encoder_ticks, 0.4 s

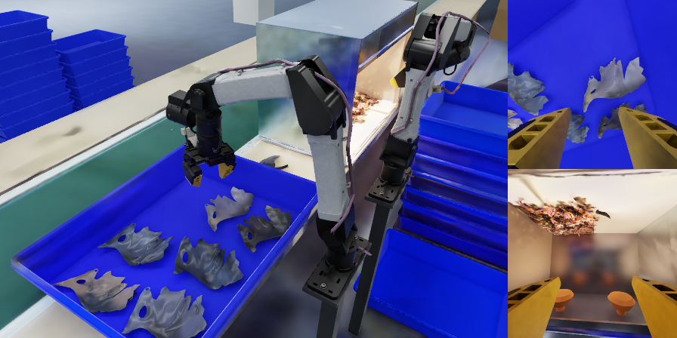R joints -97 94 81 -86 -56 77, 103 -469 230, 83 -2 -55, 0 100 -4, 94. L joints 5 102 86 -67 2 29, 351 214 130, 10 -3 -99, -41 -91 -1, 62. Camera -174 795 686, 46 -68 -56, -83 -56 -1
940,3112,2974,1069,1412,2928,94,2103,3212,3022,1281,2074,2381,62

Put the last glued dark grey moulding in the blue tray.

940,3112,2974,1069,1412,2928,94,1871,3248,3128,1212,2053,2361,63
